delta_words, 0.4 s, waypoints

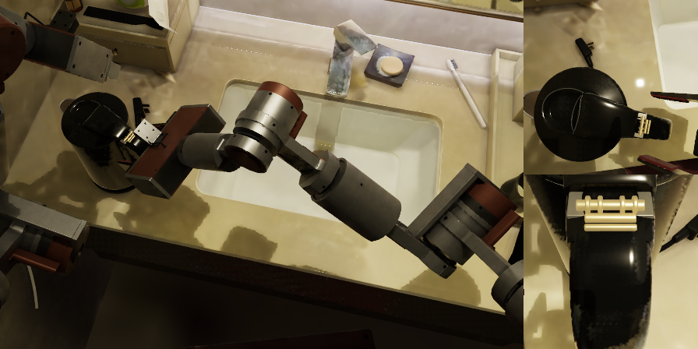R -207 777 438, -64 66 40, 53 -1 85, 76. L -258 608 485, 17 87 46, 94 -1 -33, 84. Camera 947, 0 90 45, 100 0 0

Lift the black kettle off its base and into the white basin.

R right 0 tipaway 0 close 40 L down 2 near 1 tipaway 0
